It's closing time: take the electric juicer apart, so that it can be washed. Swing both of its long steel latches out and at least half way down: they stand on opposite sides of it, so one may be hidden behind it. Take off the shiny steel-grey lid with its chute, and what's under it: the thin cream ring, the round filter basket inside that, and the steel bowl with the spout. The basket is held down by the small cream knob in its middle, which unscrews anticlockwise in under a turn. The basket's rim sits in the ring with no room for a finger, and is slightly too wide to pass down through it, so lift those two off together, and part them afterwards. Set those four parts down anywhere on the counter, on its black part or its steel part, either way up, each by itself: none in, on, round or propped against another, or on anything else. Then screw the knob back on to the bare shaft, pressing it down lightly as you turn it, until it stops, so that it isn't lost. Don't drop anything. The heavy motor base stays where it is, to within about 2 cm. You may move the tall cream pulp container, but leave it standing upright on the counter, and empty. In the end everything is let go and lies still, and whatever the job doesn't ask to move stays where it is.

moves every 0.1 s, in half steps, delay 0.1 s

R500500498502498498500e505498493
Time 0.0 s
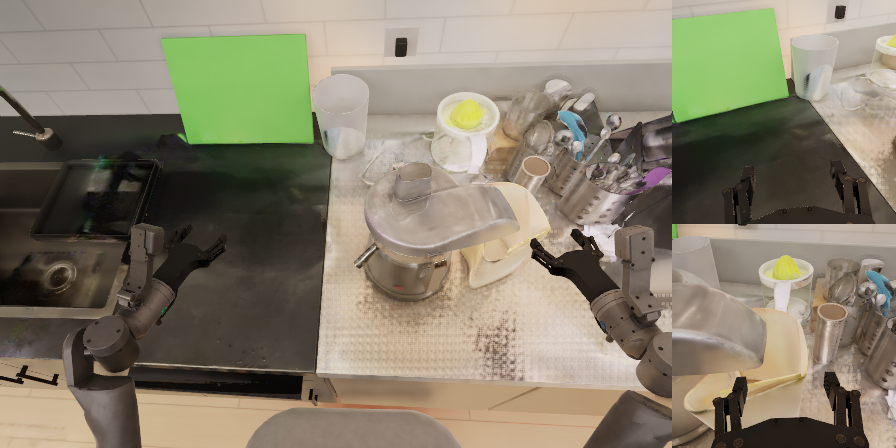C559 R587669338480530593598501521073e567692218 L423668347532527591594499467072e406685216

R496500497503496490500e521494477
R489502491505490477500e544486452
R470500486510482470500e564476431
R451504480512478470500e576460415
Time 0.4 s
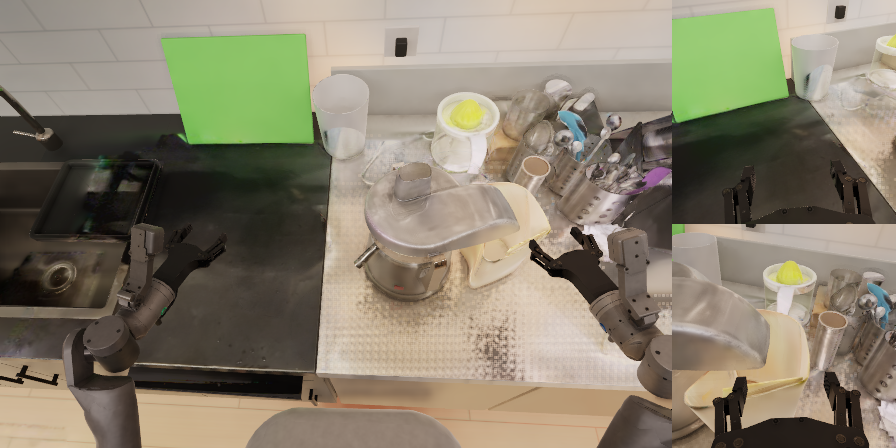C559 R585667337478528594596489526073e573689212 L423668347532527591594499467072e406685216

R428510473513474476500e587444410
R408514464512468484500e593426411
R395520453509468495500e595410421
R392522444505470507500e590398436
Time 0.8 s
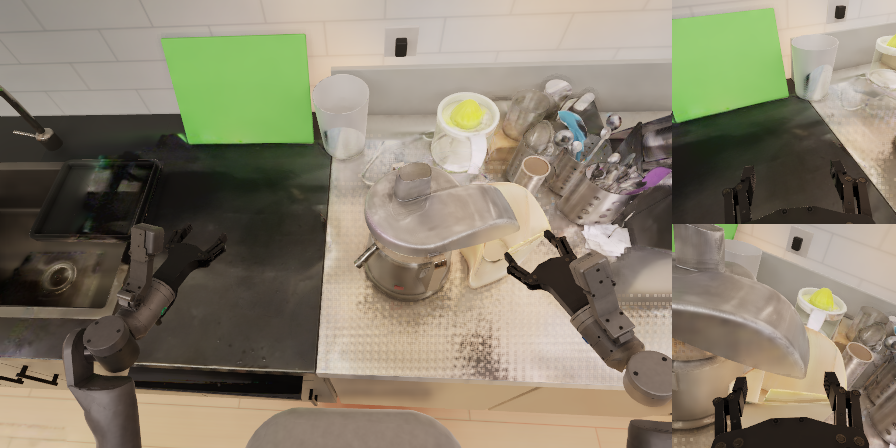C559 R570666332464519591587473540073e590677196 L423668347532527591594499467072e406685216

R397528437498474518500e583394453
R413530439493482525500e575396472
R432532442488488528500e563406488
R449532452485494526500e548422500
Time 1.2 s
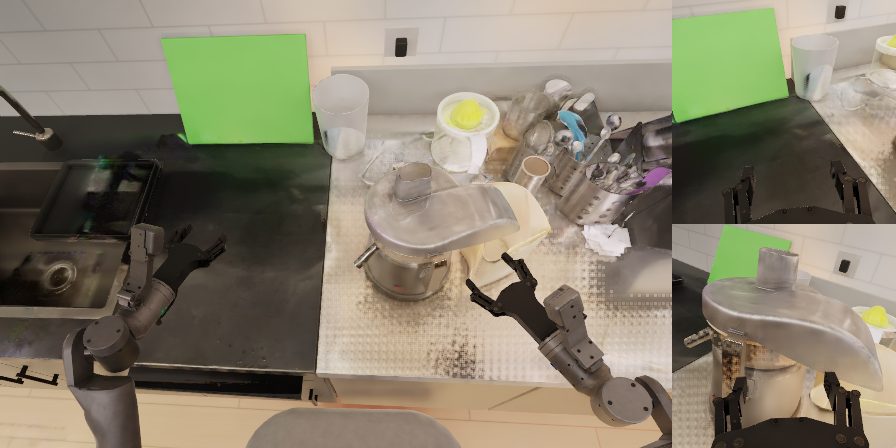C559 R551668321448511585584485553073e606658188 L423668347532527591594499467072e406685216

R467530464487498522500e535442505
R481522476490500513500e521464505
R492512489495500505500e508484501
R497504494
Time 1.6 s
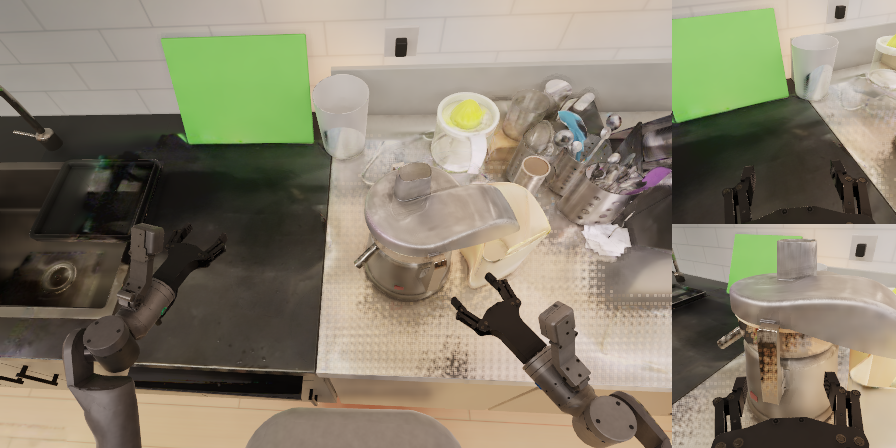C559 R546672316446510584584500554073e613648188 L423668347532527591594499467072e406685216

hold
hold
hold
hold
R481500513506514503472
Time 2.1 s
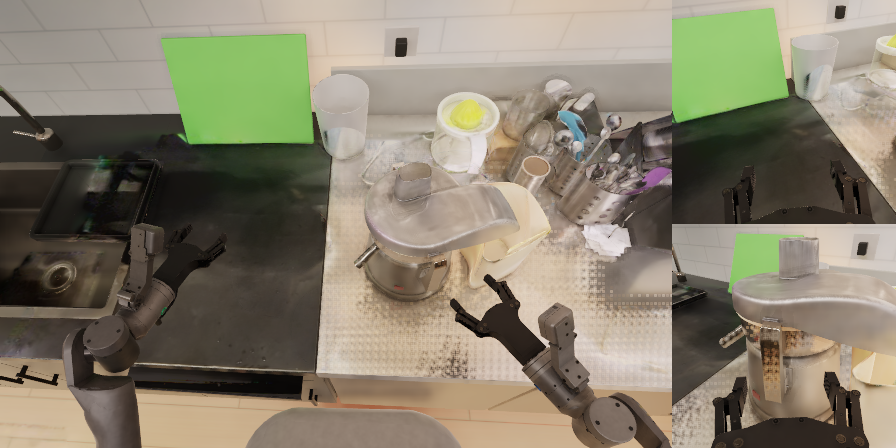C559 R545672315446510584584500554073e613647188 L423668347532527591594499467072e406685216

R461500525513526506472
R445496527515528510482
R451492527513524508500
R466494519509514507500
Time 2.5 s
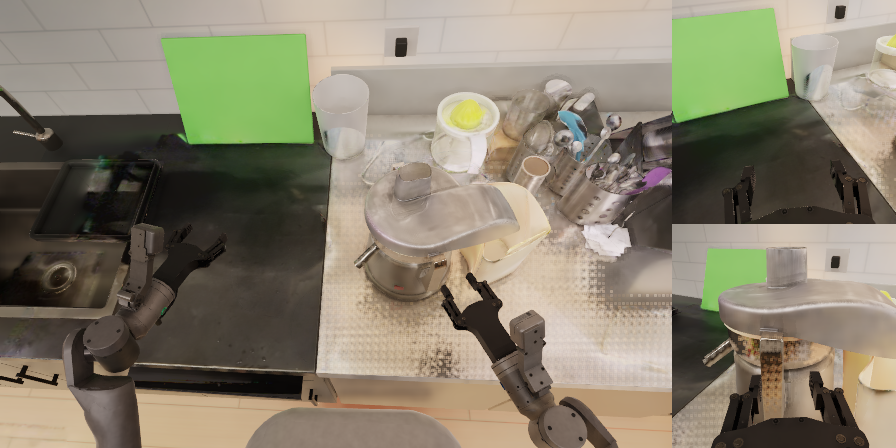C559 R540673319460503592592498540046e608658190 L423668347532527591594499467072e406685216

R478496519505510505500
R485500522504512503500
R484496520504510501500
R490498513
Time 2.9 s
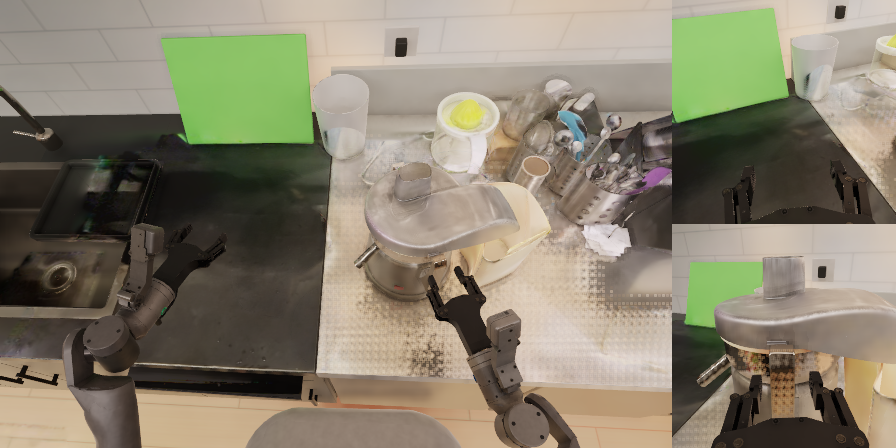C559 R535673324470497595595500530045e600669193 L423668347532527591594499467072e406685216

R494498513500504502500
R496500515
R496498515
R496498513502502500500
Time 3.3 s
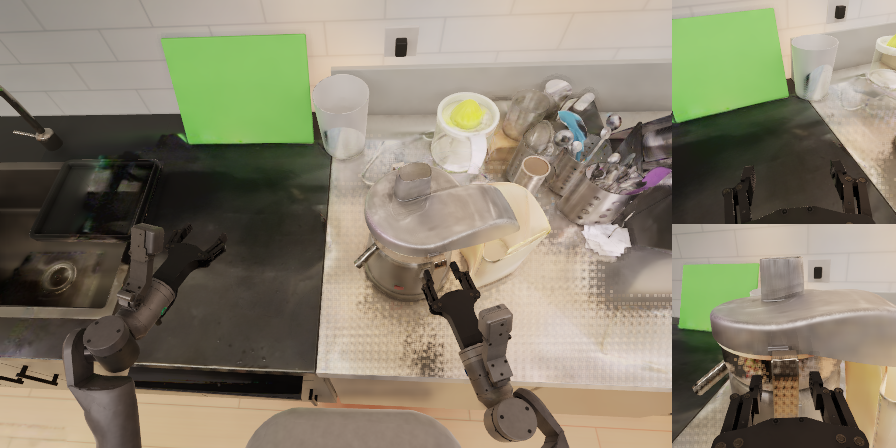C559 R534673326473496596596501527045e597673195 L423668347532527591594499467072e406685216

R496500513500504500500
R495500511
R497498506500502500469
R500498502500500500469
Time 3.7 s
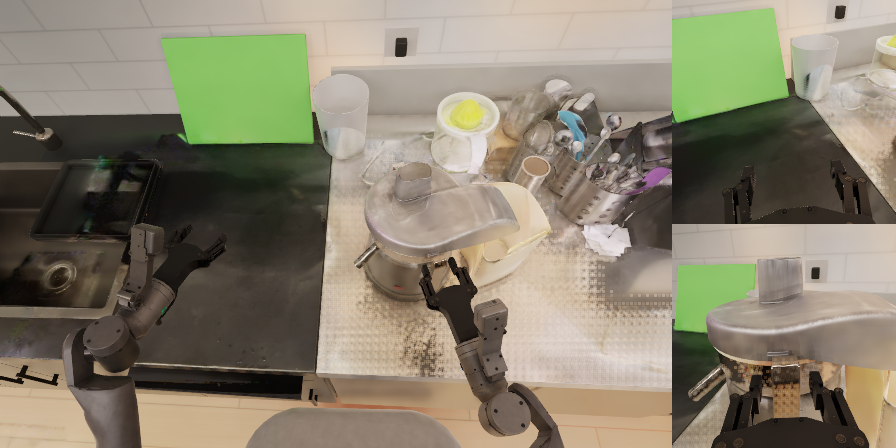C559 R533673328474496597597501526040e595675197 L423668347532527591594499467072e406685216

R500500502500500500480
R498500500500500500491
R498500500500500500491
R498500500500500500491
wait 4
R502504482508500501504
R507508465517500504500
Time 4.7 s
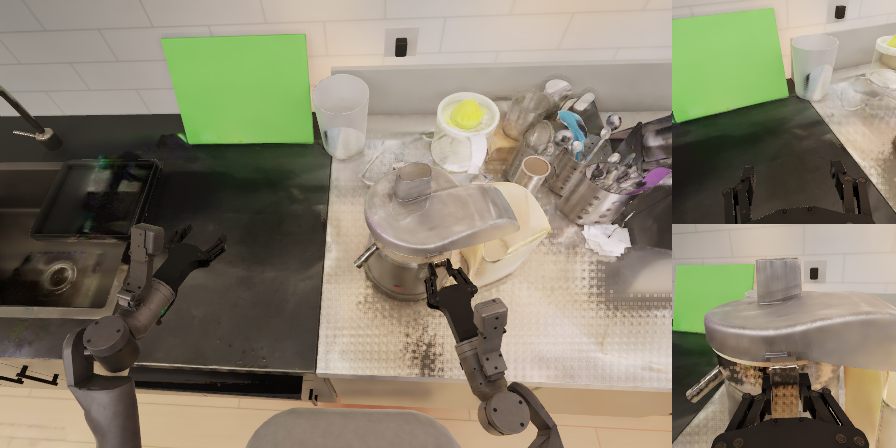C559 R534673328475495597597500525025e595675196 L423668347532527591594499467072e406685216

R510516456519498506500
R508522457519498506500
R509528459519500504500
R507532461519500504500
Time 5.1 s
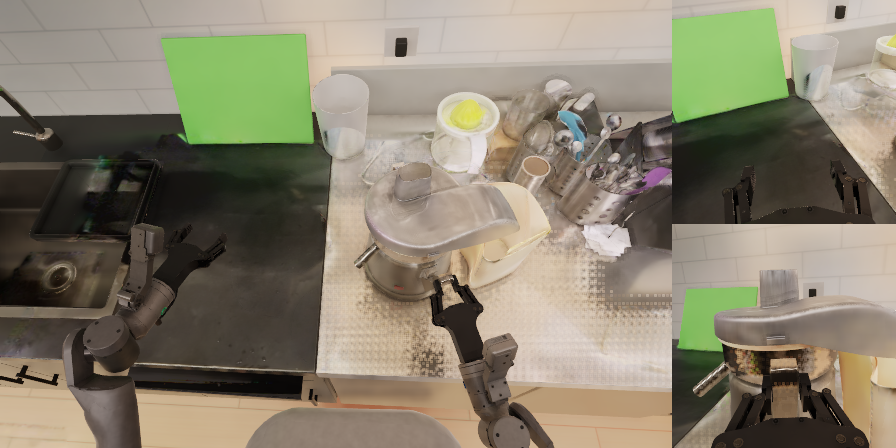C559 R536675320475480595597500525025e594673191 L423668347532527591594499467072e406685216

R505538465519500504500
R506542469517500504500
R503542475515498504500
R502540482512498502500
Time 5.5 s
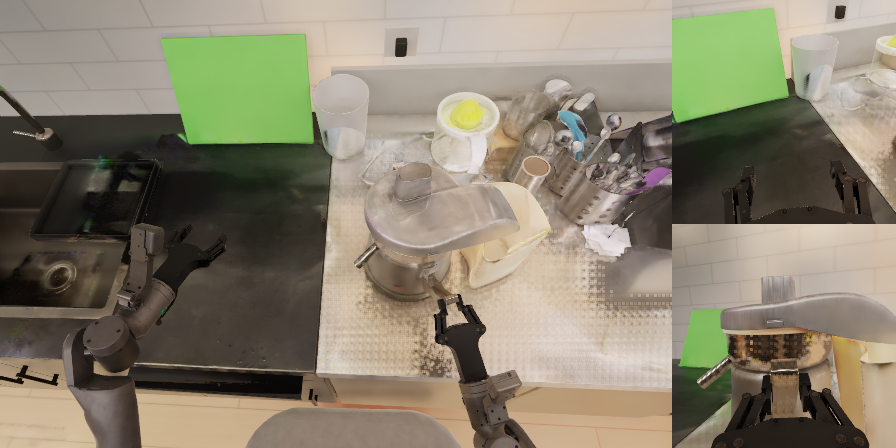C559 R538680313477465591597501525025e590675189 L423668347532527591594499467072e406685216

R500536486510500501500
R497526492
R497522496502500500500
R497524496504498499500
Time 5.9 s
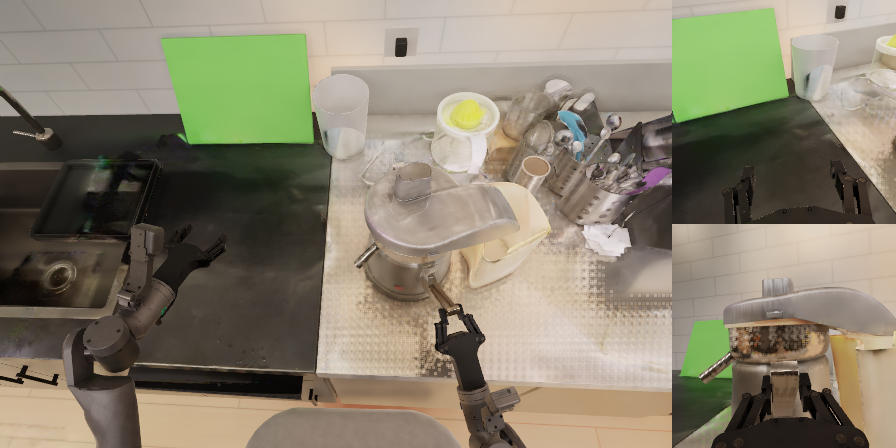C559 R539684311478458588597501525025e587678190 L423668347532527591594499467072e406685216

R496526497504498499500
R496524497502500500500
R496524497502500500500
R496524497
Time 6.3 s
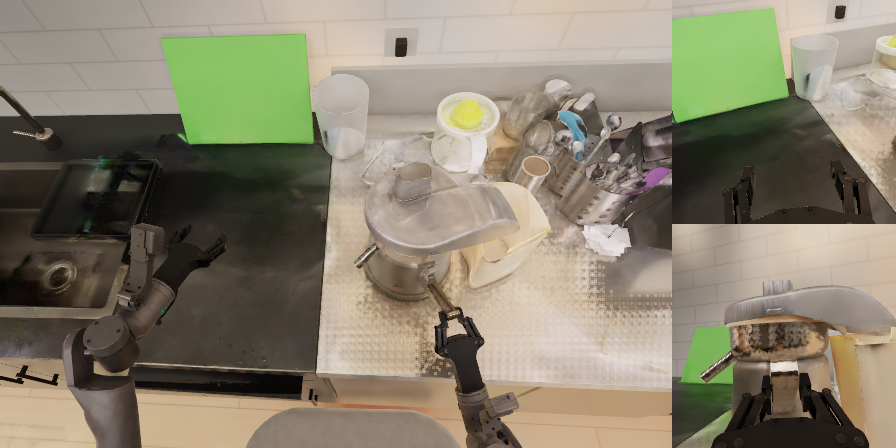C559 R539687310478454586597501525025e584680192 L423668347532527591594499467072e406685216

R496522497502498498500
R496516499
R496510501
R494508501
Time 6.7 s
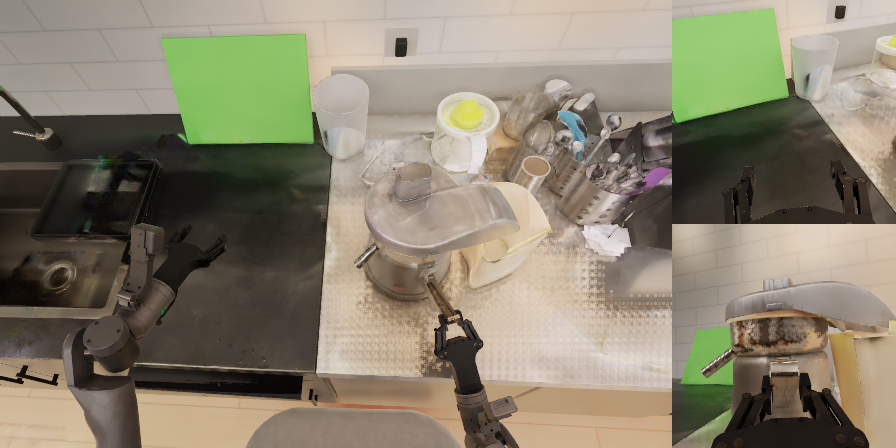C559 R539689310478452585597501525025e583681193 L423668347532527591594499467072e406685216

R494508501
R494508501
R494508501
R494508501
R494508501
R494508501498500498521
R494508501498500498521
R498502500500500500515
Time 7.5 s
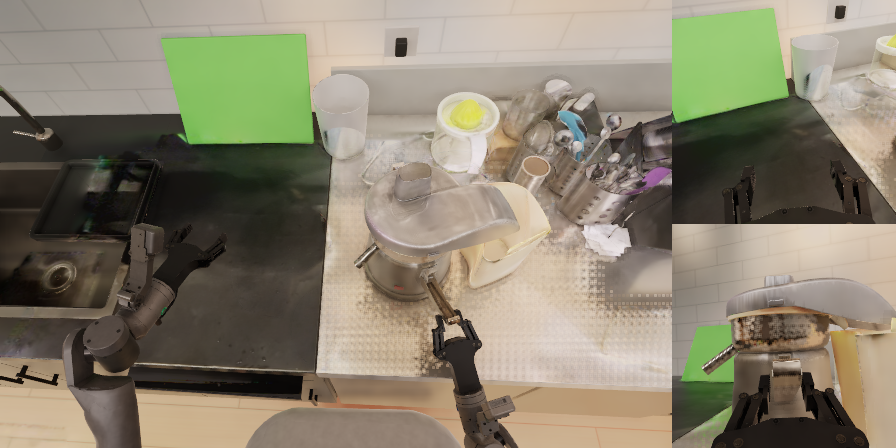C559 R538690310478453585597500526036e583681193 L423668347532527591594499467072e406685216

R502500500
hold
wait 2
R498470502489488495500
R496444503481478490500
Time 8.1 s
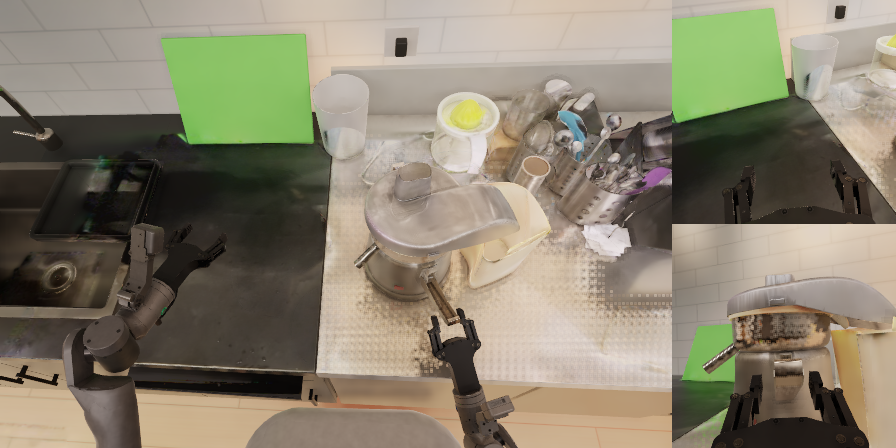C559 R538689310476455586596500527045e585679193 L423668347532527591594499467072e406685216

R492428499478472489500
R490428499476472489500
R487426508478472487500
R486428514478474487500
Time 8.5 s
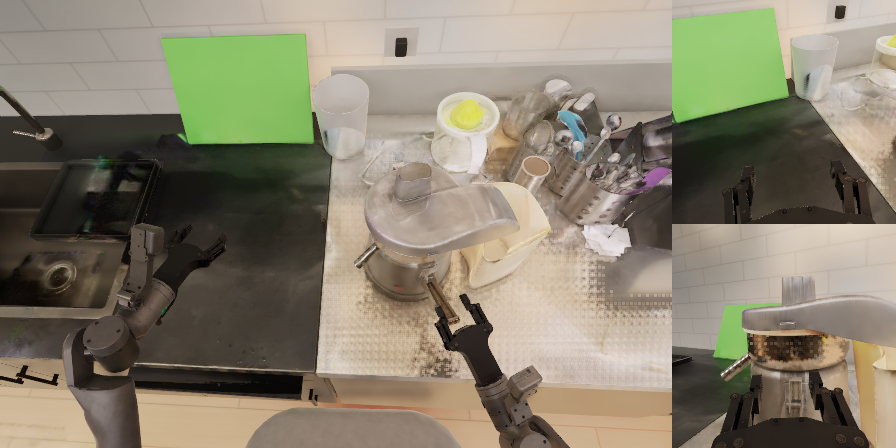C559 R537676312458472586590500543045e606663195 L423668347532527591594499467072e406685216

R483428526478476485500
R480430535475476481500
R480426545477478479500
R476424551479480477500
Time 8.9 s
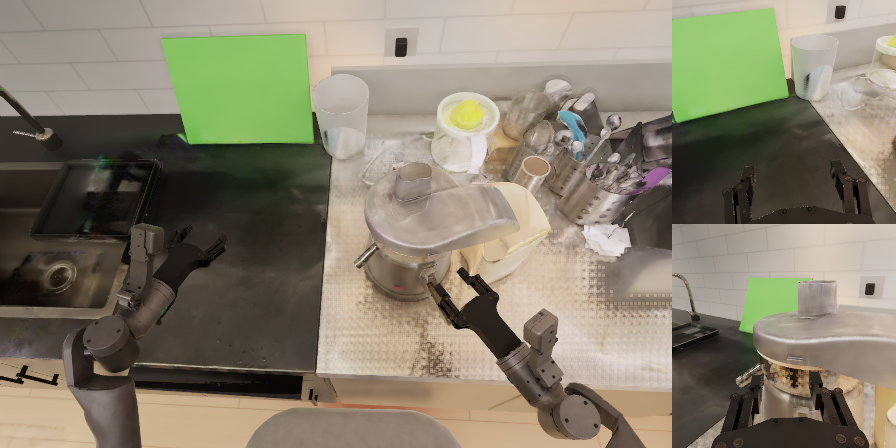C559 R535663319443494582582502557045e621642206 L423668347532527591594499467072e406685216

R478426559479484477500
R480424563481486478500
R483424567483492480493
R483426571482496482493
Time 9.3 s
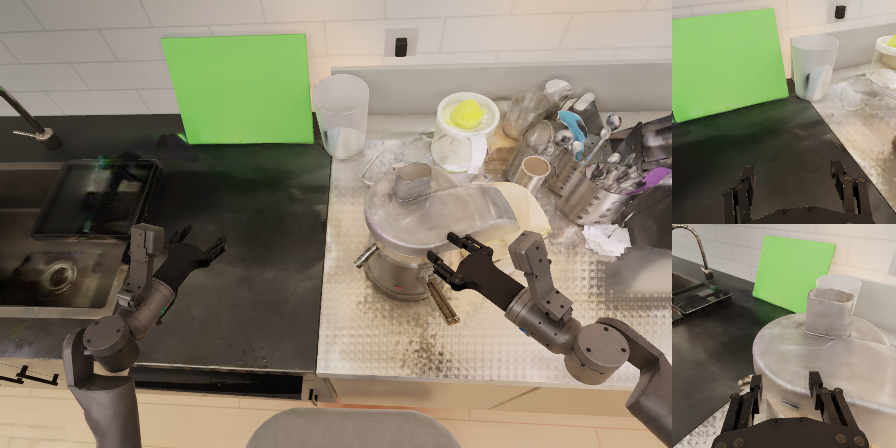C559 R531653330436520574576501566044e624635220 L423668347532527591594499467072e406685216

R477432572480502484500
R477436574482506484500
R479454543491502491500
R482466545491508491500
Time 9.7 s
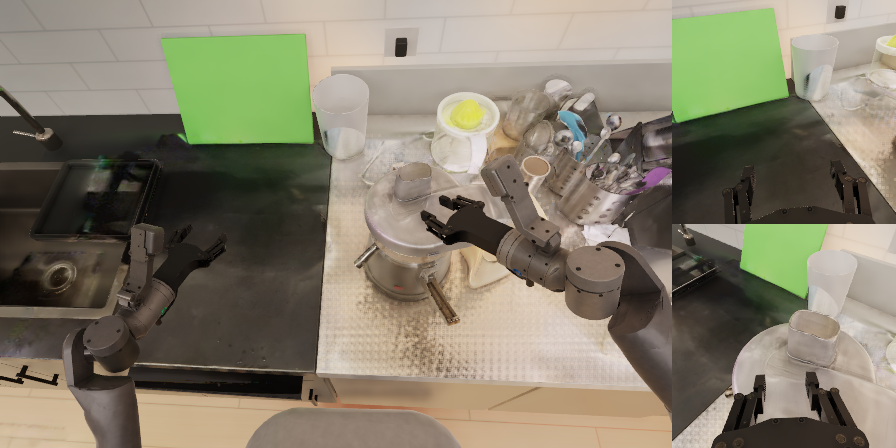C559 R528644343441539570577502564038e616650242 L423668347532527591594499467072e406685216

R485484558478516485500e448488614
R472470566478514485500e438464629
R479466571479516481500
R477476570477516481500
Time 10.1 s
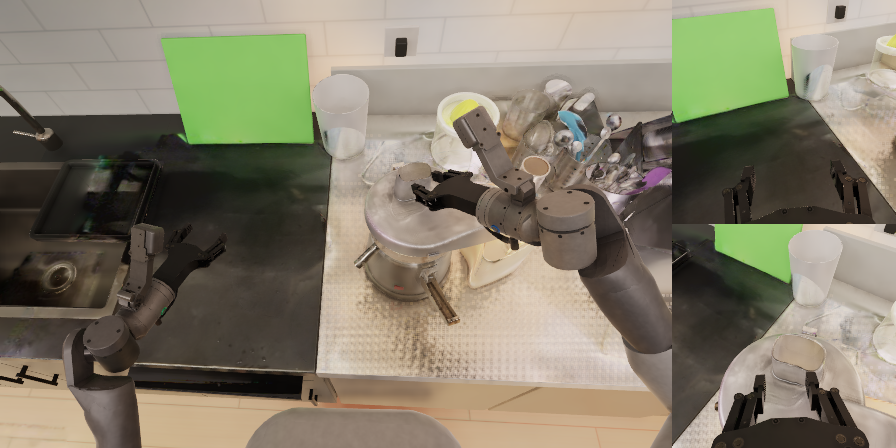C559 R525642354453556568584504554038e606646263 L423668347532527591594499467072e406685216

R483480569477516481500e452386583
R486496566475518481500e450388567
R490508566475520481500
R489528556476520485500
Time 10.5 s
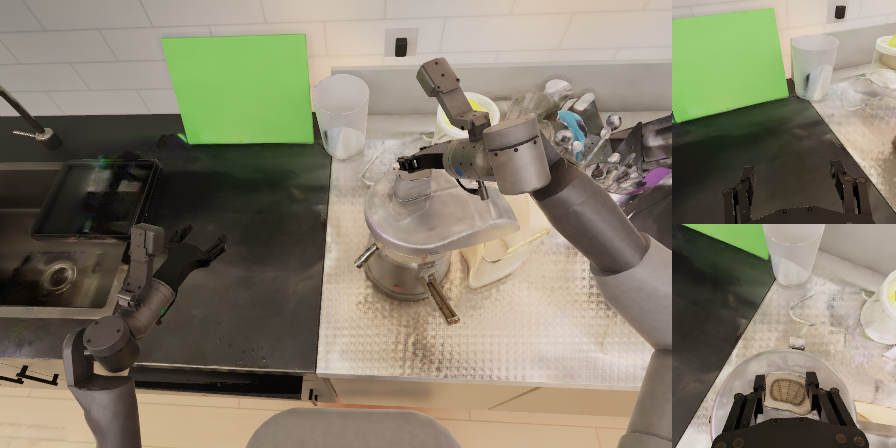C559 R522641366467572562589502545038e597629278 L423668347532527591594499467072e406685216

R492536545478516489500
R495536535483514492500e456446522
R495528527487510494500e468448514
R503520522491508493500
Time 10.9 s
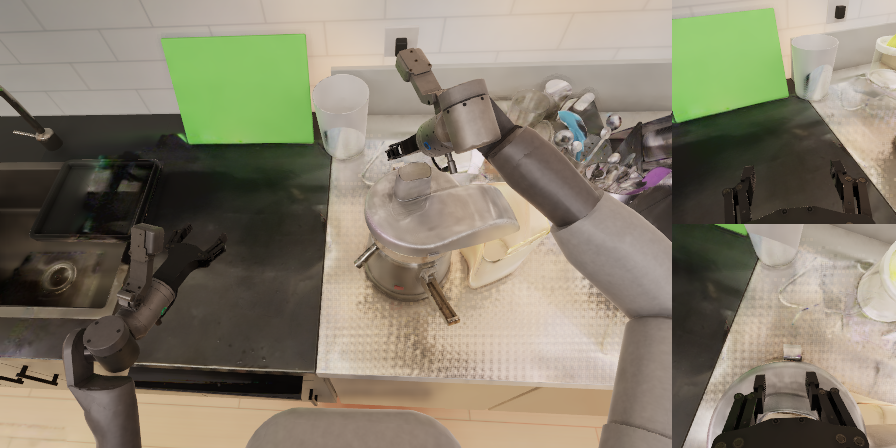C559 R520649376481584552594502533038e585618286 L423668347532527591594499467072e406685216

R498518516491506495500
R498518512494506497500
R497514510494504497500e482468502
R497512508494504499500e484462500
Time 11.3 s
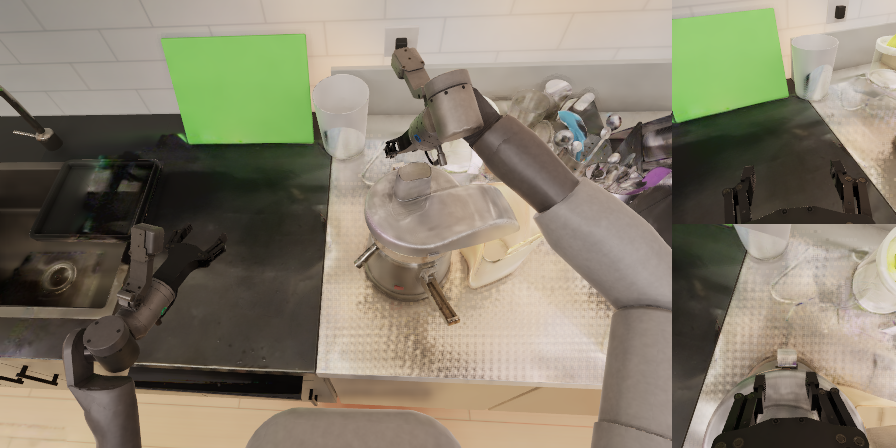C559 R520652379485586548596500529038e580614288 L423668347532527591594499467072e406685216

R506504511497504496500
R501508508497504496500
R497510506496504497500
R497506506
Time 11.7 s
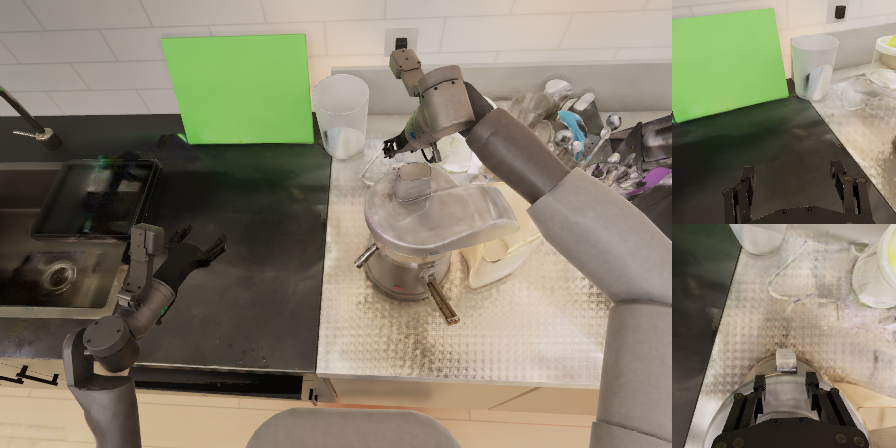C559 R519654380487588545597500526038e576609289 L423668347532527591594499467072e406685216

R501502504
Re500490498
Re500490498
hold
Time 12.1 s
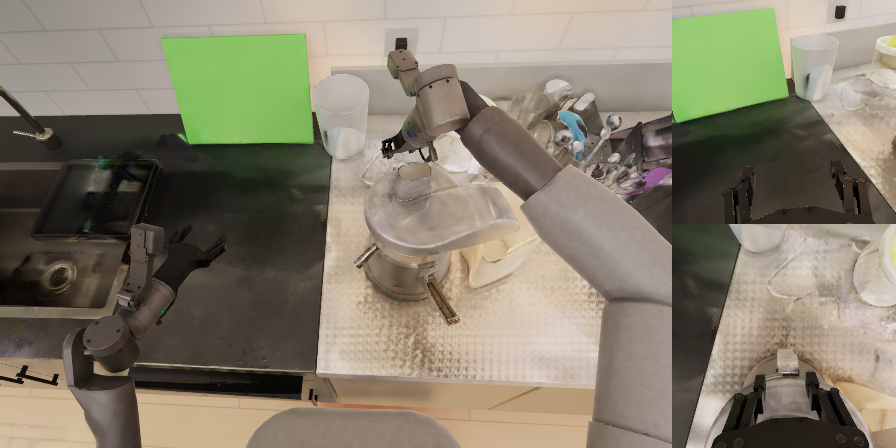C559 R519655381489589544597500525038e574609289 L423668347532527591594499467072e406685216

hold
hold
hold
hold
hold
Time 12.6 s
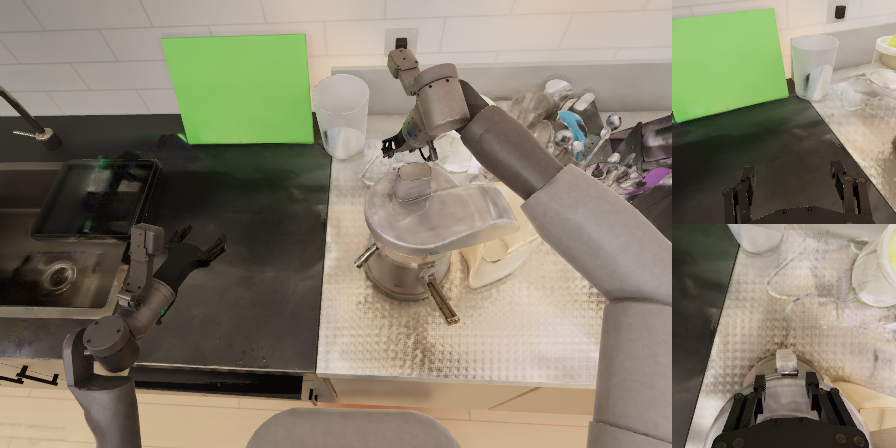C559 R519655381489589544597500525038e574608289 L423668347532527591594499467072e406685216

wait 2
R499514506
R498528512
R496540515
R494540515
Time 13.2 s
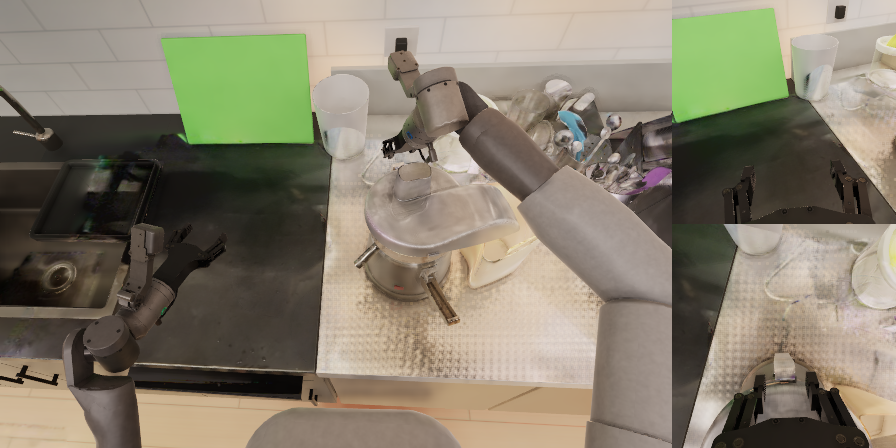C559 R519657382489589545597499525038e574609289 L423668347532527591594499467072e406685216

R495526507
R495524505
R495522509
R495526507
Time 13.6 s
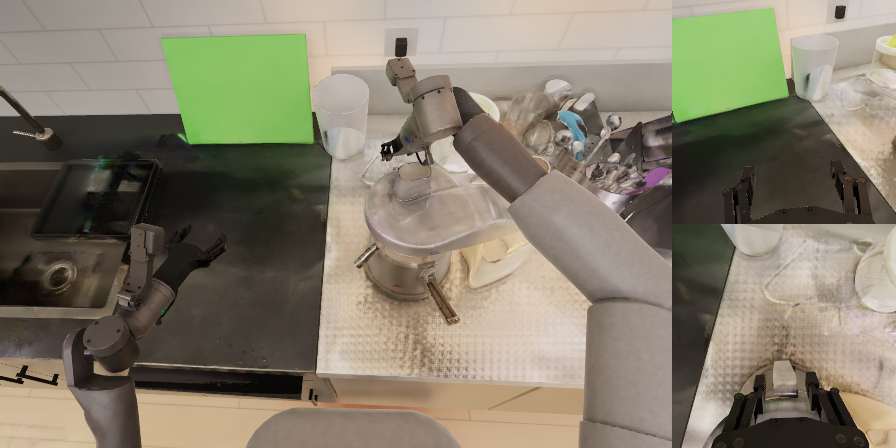C559 R519663385489589545597500525038e571612290 L423668347532527591594499467072e406685216

R496518503
R498516500
R498516498
R498514498e500492500
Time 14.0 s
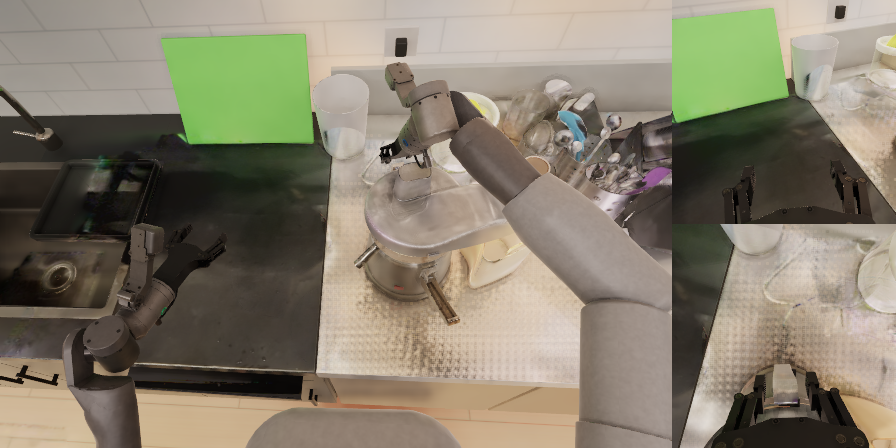C559 R519666386489589545597500525038e571614291 L423668347532527591594499467072e406685216

R499508496e504488497
R505500495
R503500492
R503502490
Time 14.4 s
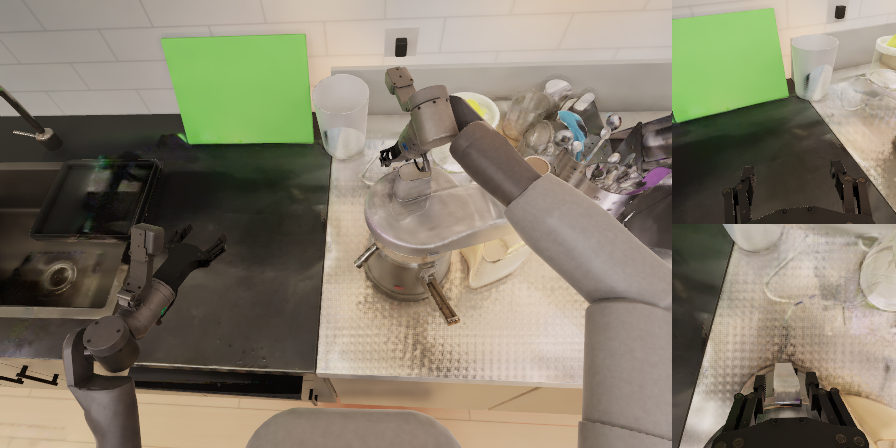C559 R518668385489589544597500525038e571613290 L423668347532527591594499467072e406685216

R501500494500500500474
R500500498500500500474
R500500500500500500484
R500500502500500500489
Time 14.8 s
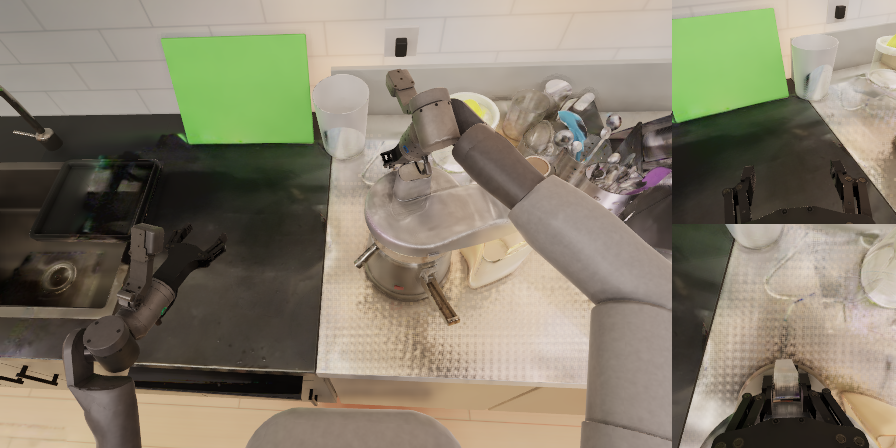C559 R519668384488589544597500525024e573613290 L423668347532527591594499467072e406685216

R500500502500500500489
R500500500500500500489
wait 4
R499502510502500500490
R496502519506500501490
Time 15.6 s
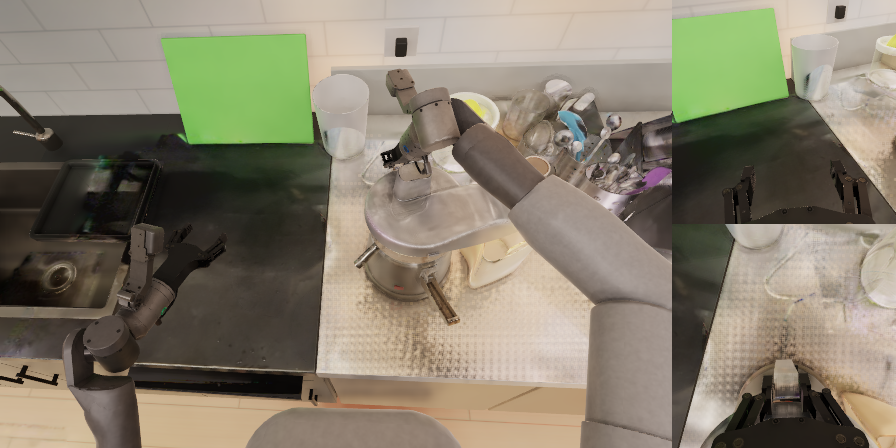C559 R519668384488589544597500525024e573613290 L423668347532527591594499467072e406685216

R495504523506500501490
R495504523506500501490
R495506521
R496506517504502501490
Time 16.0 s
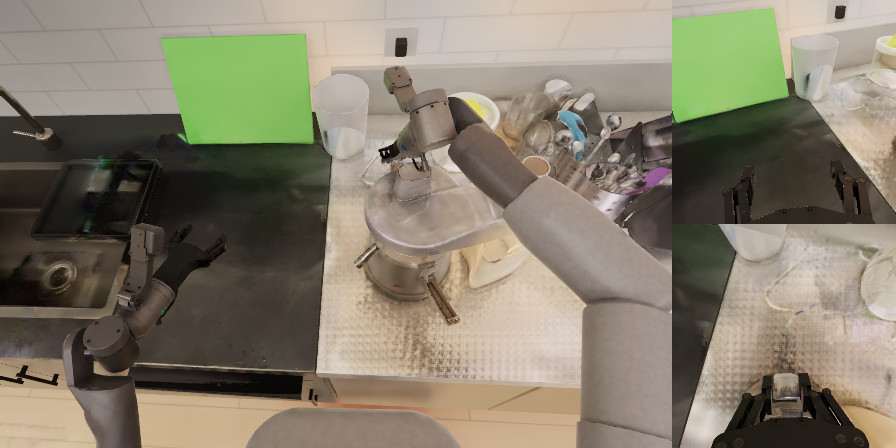C559 R518668389487587548597500526024e571614291 L423668347532527591594499467072e406685216

R496504515
R496504513504500501490e494490501
R498506512e496486501
R497504510504500499490
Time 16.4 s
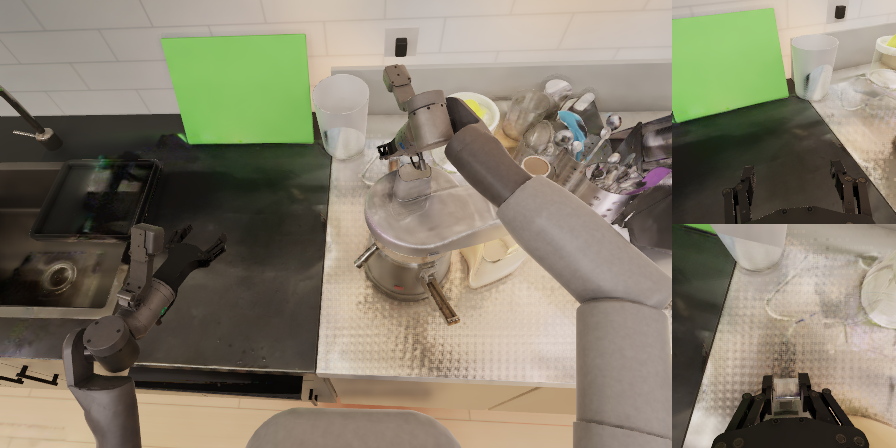C559 R517669392487586550597501525024e569614291 L423668347532527591594499467072e406685216

R497504510
R499502506
hold
hold
